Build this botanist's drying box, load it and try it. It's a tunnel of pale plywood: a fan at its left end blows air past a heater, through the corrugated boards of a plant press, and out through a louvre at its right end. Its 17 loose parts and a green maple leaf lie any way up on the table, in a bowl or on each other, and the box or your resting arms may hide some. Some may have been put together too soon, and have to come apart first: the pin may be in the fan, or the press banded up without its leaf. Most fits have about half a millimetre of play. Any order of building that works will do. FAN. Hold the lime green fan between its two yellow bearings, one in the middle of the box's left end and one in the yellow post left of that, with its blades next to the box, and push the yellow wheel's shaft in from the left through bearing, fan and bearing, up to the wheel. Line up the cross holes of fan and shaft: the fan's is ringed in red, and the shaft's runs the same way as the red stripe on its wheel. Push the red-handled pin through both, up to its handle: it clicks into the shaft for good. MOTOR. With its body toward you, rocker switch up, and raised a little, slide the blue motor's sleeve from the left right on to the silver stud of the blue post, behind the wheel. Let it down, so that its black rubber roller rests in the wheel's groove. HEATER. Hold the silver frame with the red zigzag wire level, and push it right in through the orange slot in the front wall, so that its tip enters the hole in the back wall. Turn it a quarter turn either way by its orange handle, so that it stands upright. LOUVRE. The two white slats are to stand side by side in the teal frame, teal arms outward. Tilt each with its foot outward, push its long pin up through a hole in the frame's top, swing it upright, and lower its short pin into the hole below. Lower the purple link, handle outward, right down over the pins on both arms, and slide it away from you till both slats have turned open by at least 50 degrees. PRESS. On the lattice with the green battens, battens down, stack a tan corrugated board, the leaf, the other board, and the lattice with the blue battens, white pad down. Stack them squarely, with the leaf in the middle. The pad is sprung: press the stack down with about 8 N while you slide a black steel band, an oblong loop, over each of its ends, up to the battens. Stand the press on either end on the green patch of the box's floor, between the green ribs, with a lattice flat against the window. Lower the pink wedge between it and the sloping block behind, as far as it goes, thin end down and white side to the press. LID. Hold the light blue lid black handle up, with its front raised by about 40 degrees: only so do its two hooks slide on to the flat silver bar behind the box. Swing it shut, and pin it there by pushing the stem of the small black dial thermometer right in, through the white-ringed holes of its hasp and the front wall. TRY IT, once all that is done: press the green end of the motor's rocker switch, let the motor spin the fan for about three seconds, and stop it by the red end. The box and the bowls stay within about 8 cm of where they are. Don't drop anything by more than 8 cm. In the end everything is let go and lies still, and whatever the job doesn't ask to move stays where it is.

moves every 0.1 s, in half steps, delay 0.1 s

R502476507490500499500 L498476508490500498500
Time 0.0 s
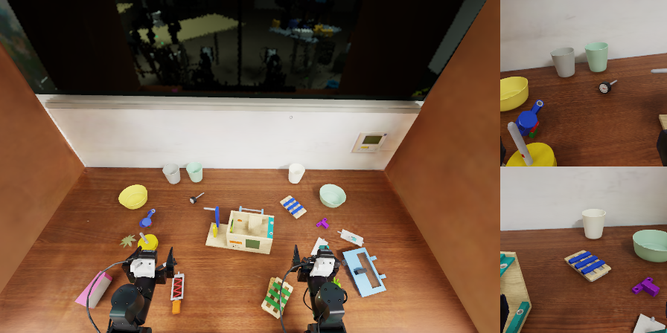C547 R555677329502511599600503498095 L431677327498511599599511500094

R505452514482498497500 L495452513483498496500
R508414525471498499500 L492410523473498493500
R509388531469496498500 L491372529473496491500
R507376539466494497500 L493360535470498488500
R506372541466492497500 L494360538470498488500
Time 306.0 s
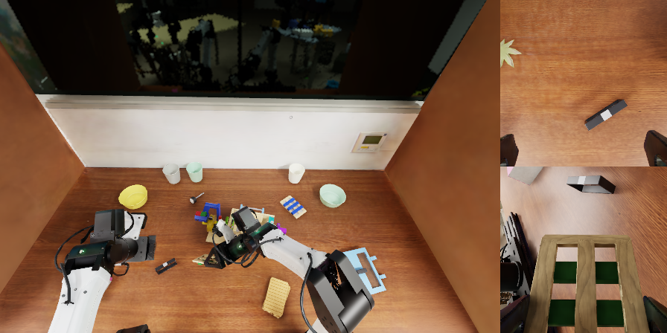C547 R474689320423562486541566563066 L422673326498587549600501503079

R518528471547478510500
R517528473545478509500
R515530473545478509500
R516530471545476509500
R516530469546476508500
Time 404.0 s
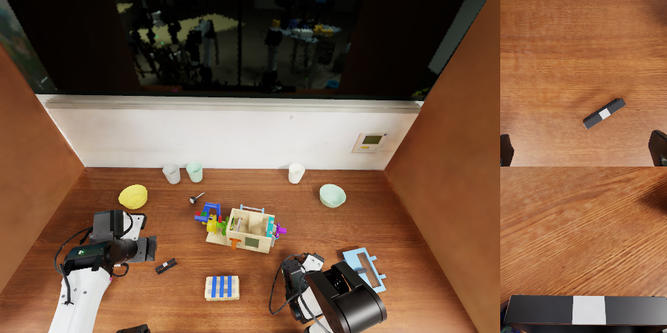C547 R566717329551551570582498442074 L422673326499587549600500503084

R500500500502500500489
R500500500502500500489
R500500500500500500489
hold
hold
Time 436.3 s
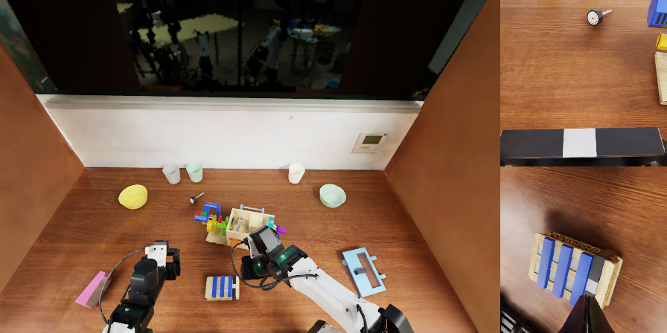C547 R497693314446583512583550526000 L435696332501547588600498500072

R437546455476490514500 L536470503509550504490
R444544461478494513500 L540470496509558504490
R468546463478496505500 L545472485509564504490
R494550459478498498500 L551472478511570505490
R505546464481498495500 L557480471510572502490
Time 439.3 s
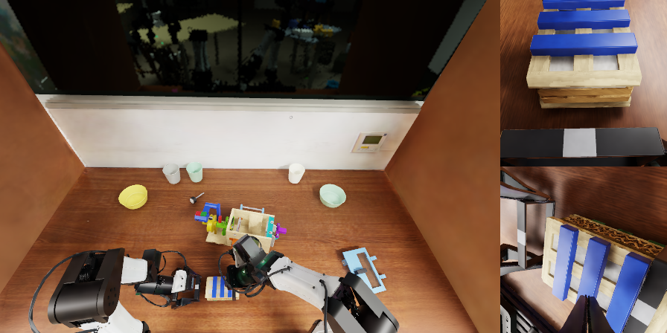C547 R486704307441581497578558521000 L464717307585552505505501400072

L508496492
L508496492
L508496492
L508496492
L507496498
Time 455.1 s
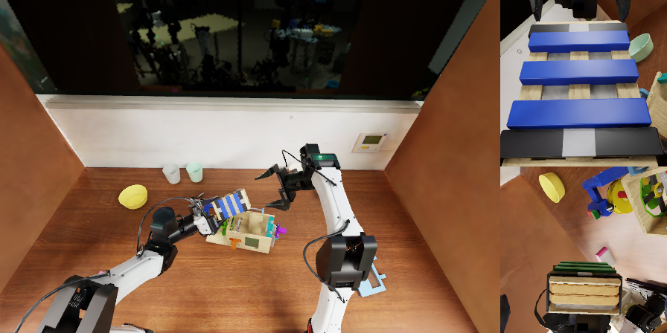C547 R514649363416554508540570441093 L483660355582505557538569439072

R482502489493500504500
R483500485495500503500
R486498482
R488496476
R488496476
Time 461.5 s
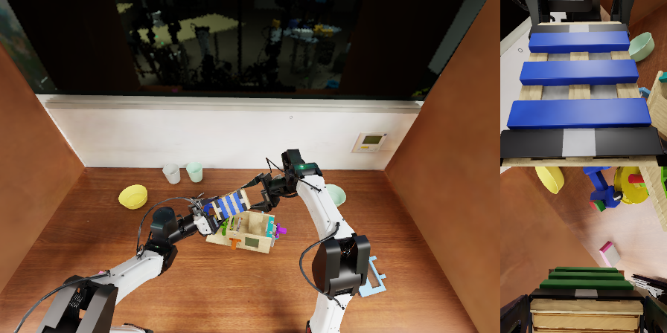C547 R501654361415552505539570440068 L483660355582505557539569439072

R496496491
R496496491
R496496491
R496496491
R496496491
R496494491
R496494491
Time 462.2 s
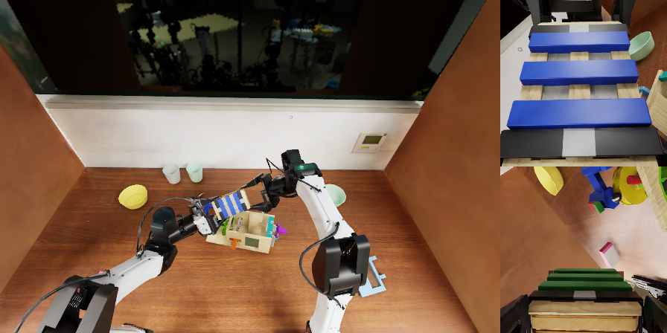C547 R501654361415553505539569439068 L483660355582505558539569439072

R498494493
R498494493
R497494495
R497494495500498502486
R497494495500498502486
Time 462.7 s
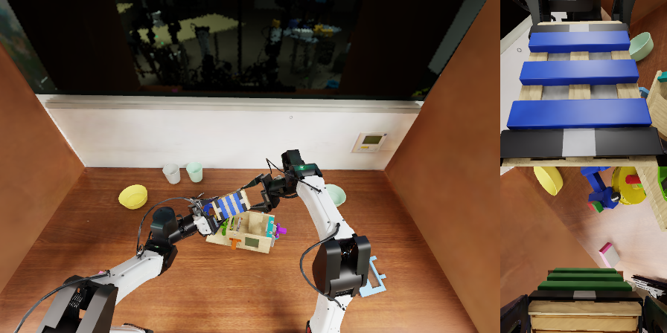C547 R501654360415553506539569439067 L483660355582505557538569439072

R497496497500498502489
R497494497500498502489
R496494499500498502489
R496494499
R496494499
R496494499
R496494499
R496494499
R496496499
R496494499
R496496499
R496496499 L500500502500498500514
R496496499 L500500502500498500514
R498496501 L500502502500498500510
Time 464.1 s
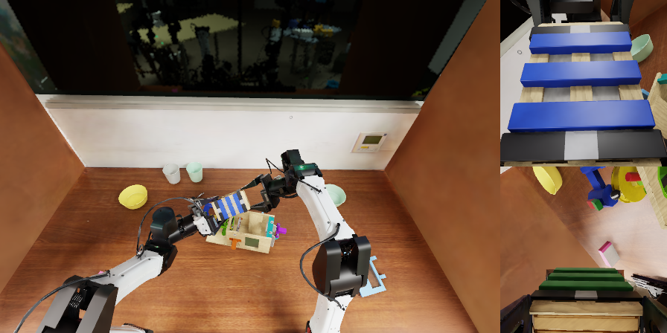C547 R500654359415553504540568439066 L483659354582504556538569439080

R511498515504504501490 L500506502
R516498519504506501490 L500508502
R514498516504506499490 L500508502
R513500514502506499490 L500508502
R510500511 L502508500
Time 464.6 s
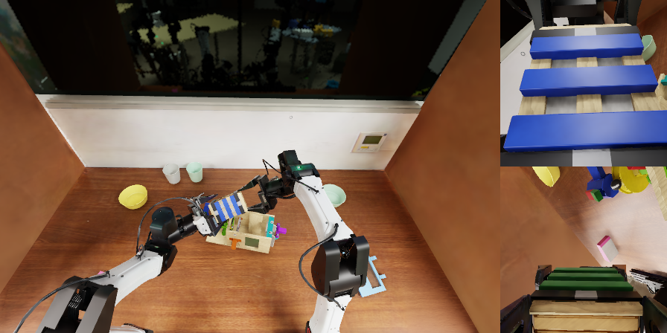C547 R499654358415552503540569440066 L483659355582504557539570440085

R507500506 L502508500
R505500503 L502506499
R503502503 L502506499
L502506499
L500504500
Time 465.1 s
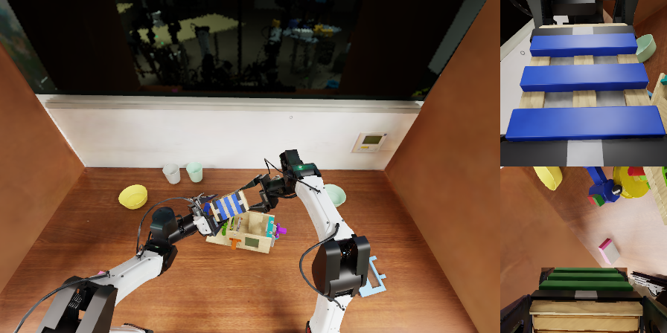C547 R500654359415552504540569440066 L483659355582504557539570440085

L500506500
L500504500
L500504500
L500504500
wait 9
L482508483498500501500
L465514466
L451506457498498501500
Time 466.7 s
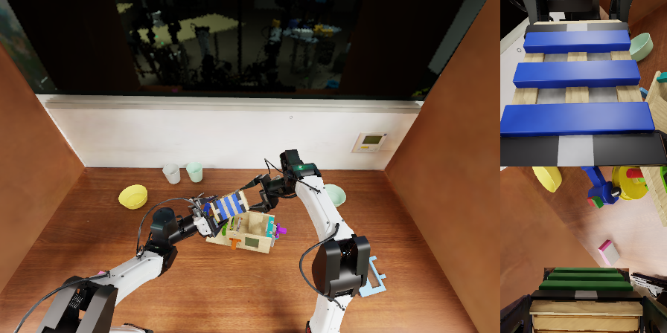C547 R500654359415553504540569439066 L482661354582506558539568438085

L446490453500500498500
L447490456497494497500
L448494462491488496500
L450496469483480496500
L451496475479474495500
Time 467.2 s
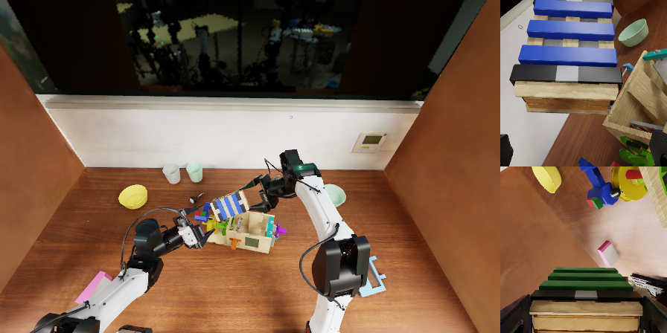C547 R500654359415553504540569439066 L471664346577511563543563435085

R499502504503496495490 L449496481477466494500
R501506513507494487490 L443498488477462492500
R505510514513490474490 L441478495481460493500
R507524512515488465490 L440460501484458492500
R512534509519488457490 L440456499485458492500
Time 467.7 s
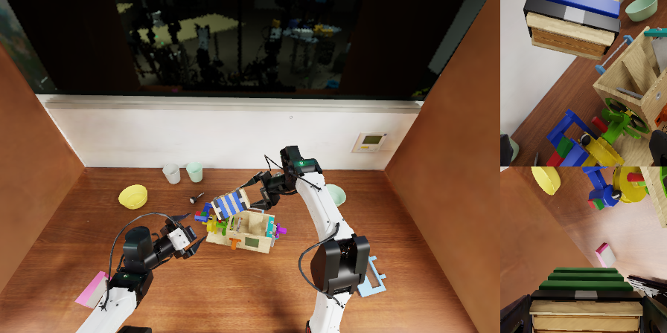C547 R502652360419559505546567442066 L462668340563527573559544432085

R509536506521486452490 L440450501487458493500
R509534504521484450490 L438460499485458492500
R513534507522484448490 L439466497483458494500
R516538508522484448490 L439468495483458494500
R521538507520486445490 L439466495485458494500
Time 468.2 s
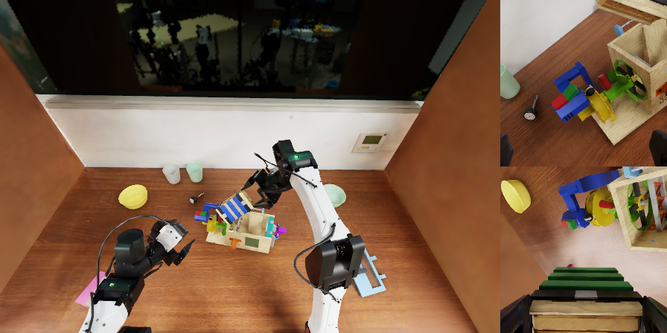C547 R503653360435576508565560453066 L453669337547541578574530440085

R521538507518486445490 L437466494485458494500
R523534508520486445490 L437468494483458494500
R522534510521486443490 L439472495481458495500
R525532508519486443490 L441474495481458495500
R527528509519486443490 L441480497479458495500
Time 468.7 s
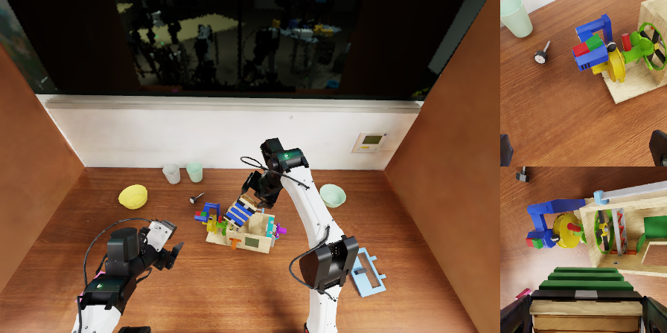C547 R505656359460590515584543467066 L442670332527560576589515457085

R528526511521486441490 L439486497476458496500
R534530505519488441490 L439488497476460496500
R538532497518488439490 L441486497478460496500
R538526497517488440490 L441484495480460497500
R537512499521488443490 L446480494482462497500
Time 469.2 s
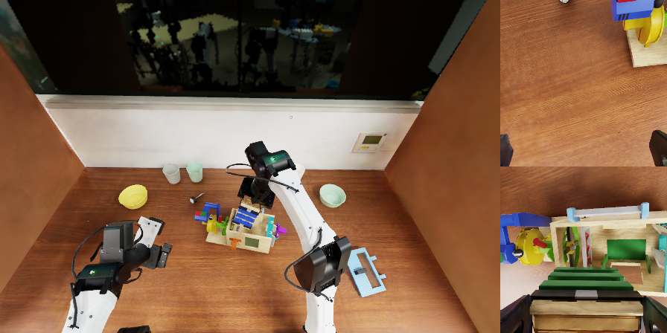C547 R507660359485597521595520477066 L432675328512578561598503478085

R534500503522492456490 L459474500492472500500
R532498502518494463490 L462474503496476501500
R531496502514494469490 L465476501496478501500
R527496501511494472490 L467476502494478500500
R521496497511494474490 L470476503496482501500
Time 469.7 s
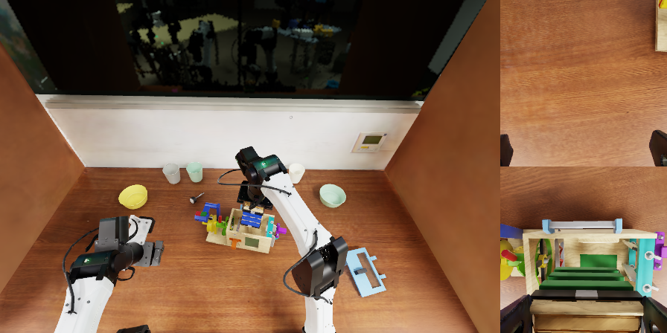C547 R510661360499596528598507482066 L426676326504586551600499493085

R517494492509496480490 L474476506500484502500
R514492487510498484490 L478476507501486502500
R510488484510498486490 L482476506501488502500
R511488482509500488490 L482476506503490503500
R511490488507500487490 L483476508505492503500
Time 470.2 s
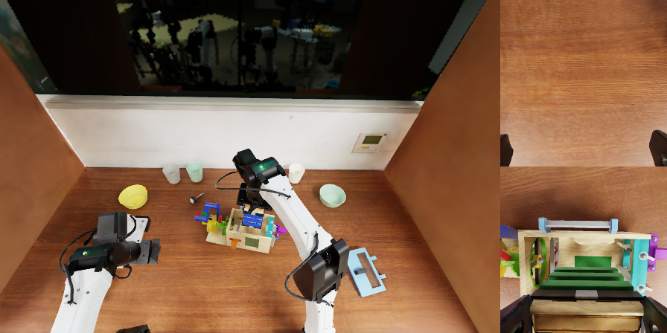C547 R509661358501595530599504484066 L424676325502588547600498500085

R514494493505502487490 L487476509508494502500
R516498496505502487490 L489476510508496502500
R516498496505502487490 L489476510508496502500
R516498496505502487490 L489474510508498502500
R516498496505502487490 L494480509506498501500
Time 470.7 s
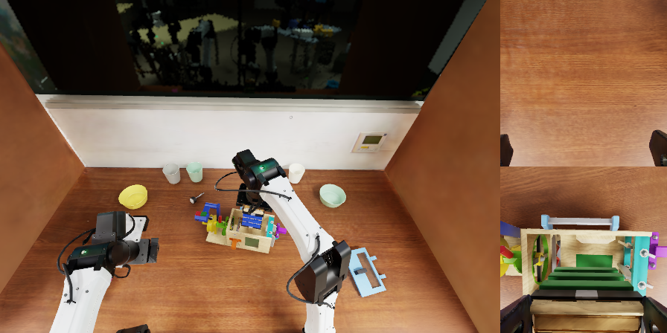C547 R509660357501595531599504484066 L422674325500588548600499502085

R513496497505502489490 L497488503
R511496499504502491490 L500496500
R508498500503500495490
R506500500
hold
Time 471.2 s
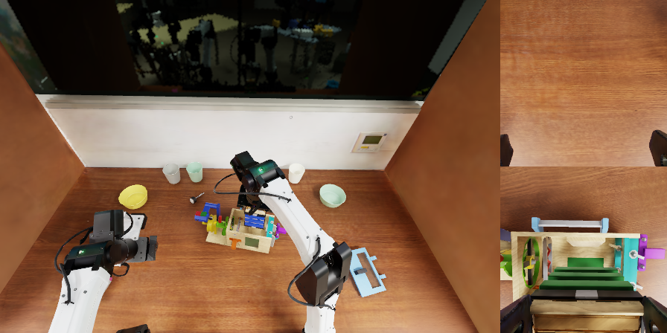C547 R511660357506594533599500483066 L422673326500587549600499503085

hold
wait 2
R498512500
R497524497
R498540493
R496548491
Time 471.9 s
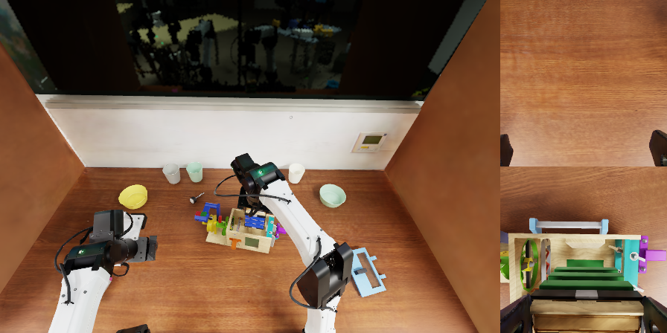C547 R511663357506594534599500483066 L422673326500587549600499503085

R496536491498500501490
R496532491
R497526495
R498526493
R496524493
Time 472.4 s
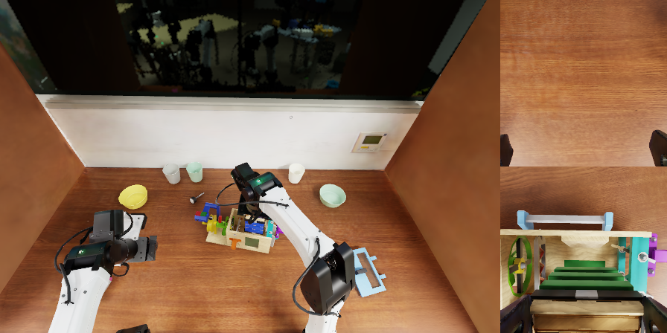C547 R511670356506594534599500484066 L422673326500587549600499503085

R495516495
R495514497
R494514499
R497516497
R497518497
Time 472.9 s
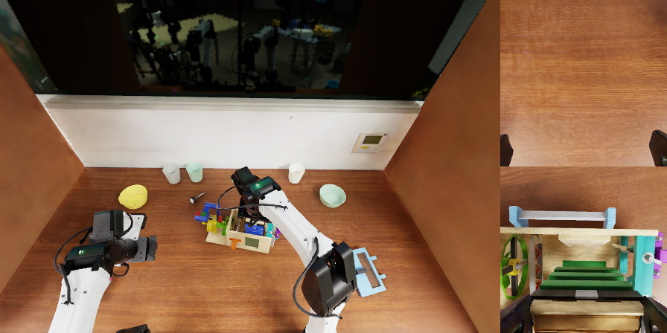C547 R511674356506594534599500484066 L422673326500587549600499503085

R497512497
R497506497
R497500497
R496500499
R496500499
R496500499
R497500497
hold
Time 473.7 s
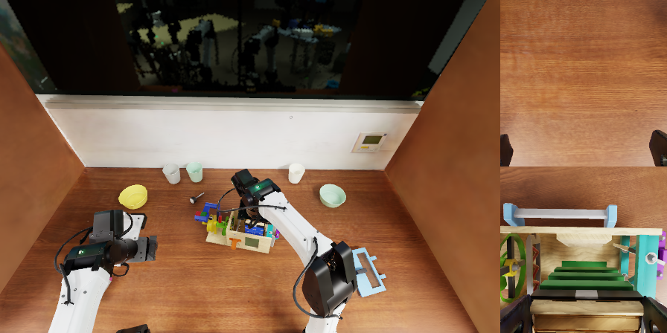C547 R511676355506594534599500484066 L422673326500587549600499503085

R497500497
hold
hold
hold
R500506498
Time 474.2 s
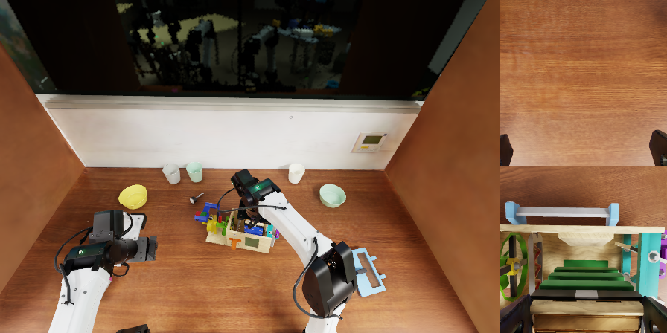C547 R510676355505594534599501484066 L422673326500587549600499503085

R500510498
R499514498
R498516500
R498514500
R500514500
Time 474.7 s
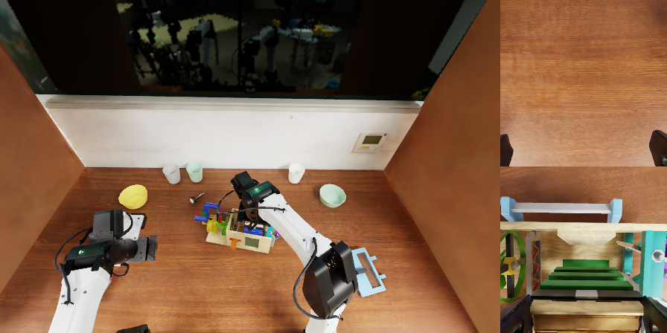C547 R510678355505594533599501484066 L422673326500587549600499503085

R500516500
R500514500
R500516500
R500516500
R500514500
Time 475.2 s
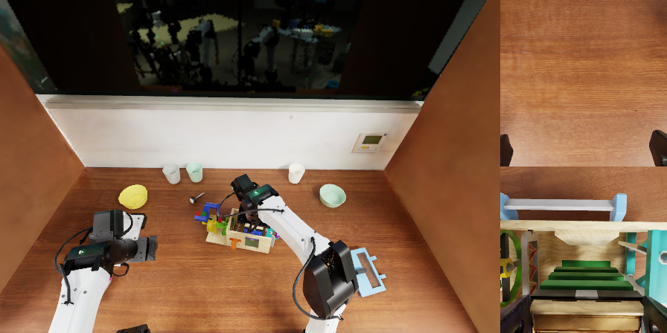C547 R510681355505594533599501484066 L422673326500587549600499503085

R500514500
R500514502
R500518500
R500518500500502498490
R500518500
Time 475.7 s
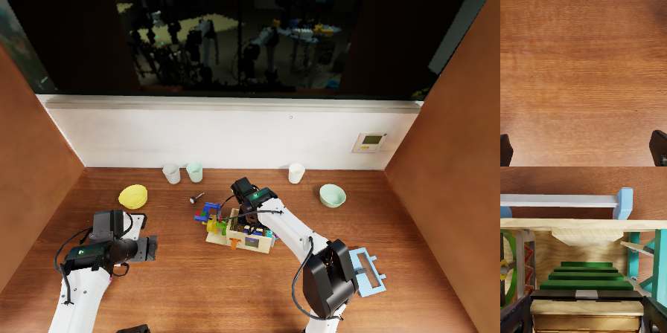C547 R510685355505594533599501484066 L422673326500587549600499503085

R502518500
R501516502
R502516500499500498490
R502516500
R502520500
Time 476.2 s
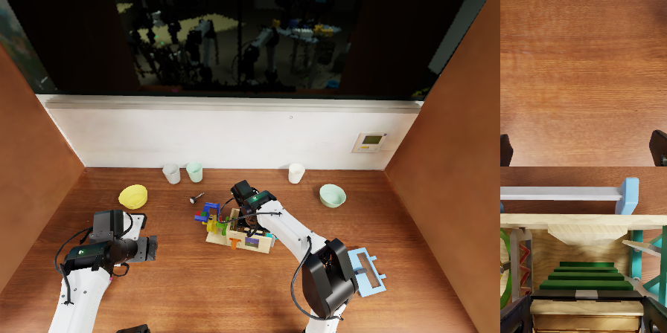C547 R510687354505594533599501483066 L422673326500587549600499503085

R500524500
R500524500
R500522500
R502522500
R502526500
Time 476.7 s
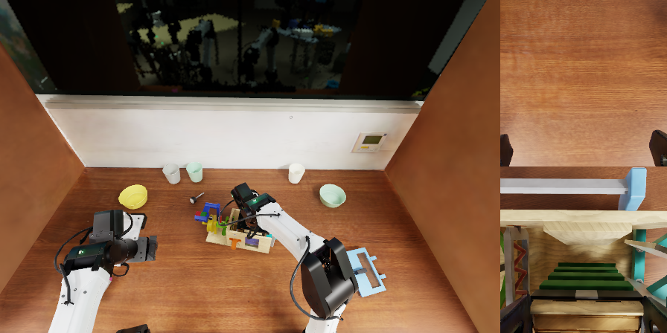C547 R510690354505594534599501483066 L422673326500587549600499503085

R502522500
R502520500
R500518502
R500516502
R500514502
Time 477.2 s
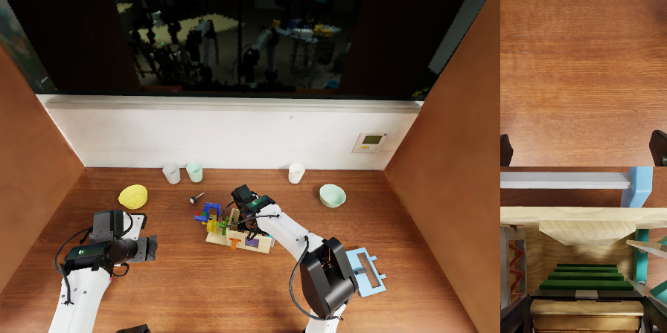C547 R510692354505594534599501483066 L422673326500587549600499503085

R500514502
R501514502
R501514502
R500514502
R501514502
R500512502
R500506500500500500490
R500500500
R502500500500500500514
R500500500500500500510
R502500500500500500506
hold
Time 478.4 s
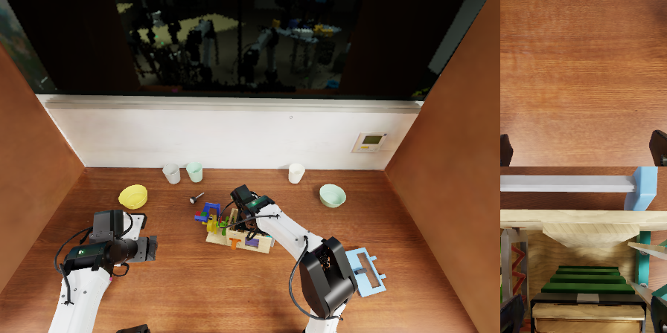C547 R510692354505594535599501483076 L422673326500587549600499503085

hold
R503500497
R503500497
R503502497
R503500497
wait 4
R499488496 L480508497495506503500
R496474493501500502500 L463518493489512503500
R493460494 L441530487482518506492
R491450494505500503500 L438538486478524507492
R488444497507500506500 L443534488482526506495
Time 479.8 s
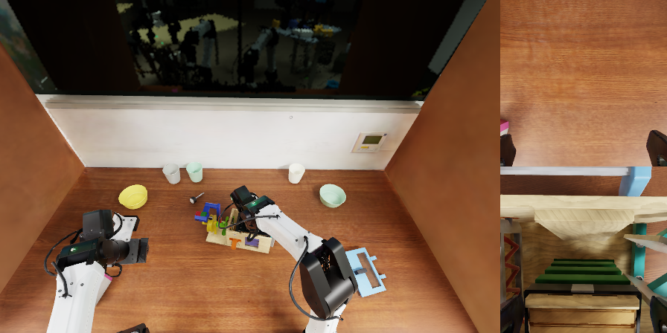C547 R511692351507595531599498484076 L412677323497591541600502503078

R486442507511500507500 L443532488482528506494
R490444508511500507500 L439534487480530507494
R489448510511500507500 L432538485477530509500
R489452512511502507500 L455528489484524506500
R488456514513502507500 L452528486484524506500
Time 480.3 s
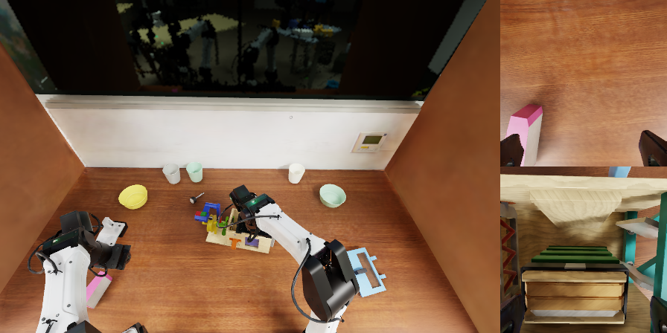C547 R511689349508595529599497484076 L400683320497596529600505492072

R488458514513500507500 L442530483482522508500
R488460514513500507500 L431538480478522507500
R490460514513500507500 L427542479475524508500
R491466512511500507500 L422542482477524511500
R494478509507500504500 L424538483479524511500
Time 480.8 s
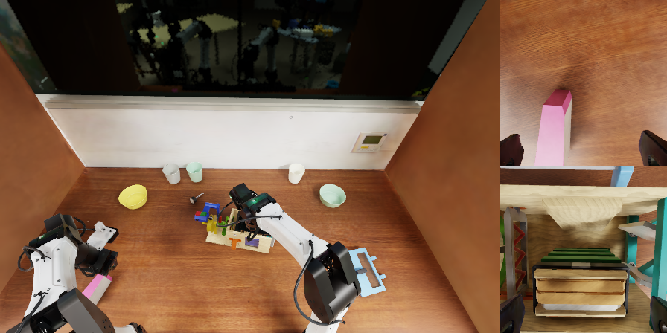C547 R510686350506595532599500484076 L388688317496598517598507481072

R497492505 L430536482479522509500
L440532485482518508500
L455526489486514505500
L481528487488510499500
L498530485489508495500
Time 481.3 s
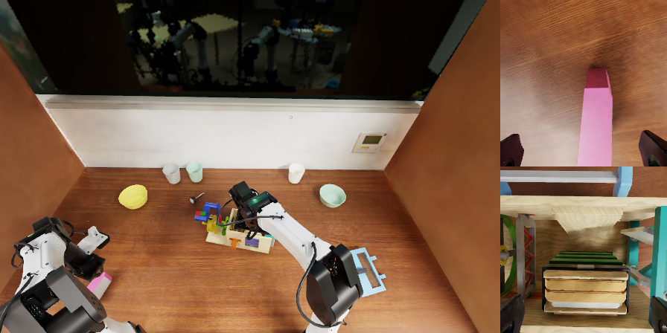C547 R510684351505594534599501484076 L377694314493600507595509471072

L505532487491504494500
L510534484491504494500
L513538483490502491500
L516542479488502489500
L518542480488502489500
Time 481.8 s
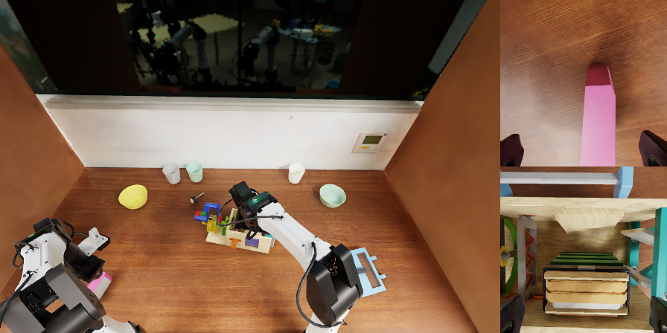C547 R509684351505594534599501484076 L376695313493600505595508469072

L518542480488502489500
L515542481488502489500
L515538483490502489500
L514534485492502490500
L512530486494502492500
